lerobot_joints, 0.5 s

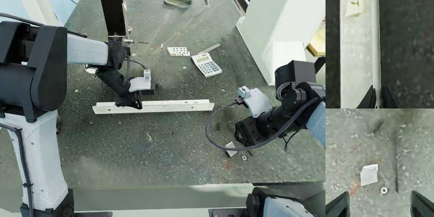R joints -10 54 41 -56 -9 -31, 203 -239 120, 38 9 -92, 37 -93 6, 62. L joints -12 117 80 -46 27 75, 374 71 41, 1 -47 -88, -100 -2 0, 7. Camera -81 4 569, 64 -2 -77, -3 -100 1
{"right_j1.pos": -9.7, "right_j2.pos": 53.6, "right_j3.pos": 40.6, "right_j4.pos": -56.0, "right_j5.pos": -8.7, "right_j6.pos": -30.8, "right_grip.pos": 63, "left_j1.pos": -12.3, "left_j2.pos": 117.0, "left_j3.pos": 79.9, "left_j4.pos": -45.6, "left_j5.pos": 27.1, "left_j6.pos": 75.1, "left_grip.pos": 7}

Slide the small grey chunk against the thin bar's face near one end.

{"right_j1.pos": -9.8, "right_j2.pos": 55.2, "right_j3.pos": 33.6, "right_j4.pos": -52.6, "right_j5.pos": -9.5, "right_j6.pos": -31.4, "right_grip.pos": 64, "left_j1.pos": -12.3, "left_j2.pos": 117.6, "left_j3.pos": 79.3, "left_j4.pos": -44.9, "left_j5.pos": 26.6, "left_j6.pos": 75.3, "left_grip.pos": 0}
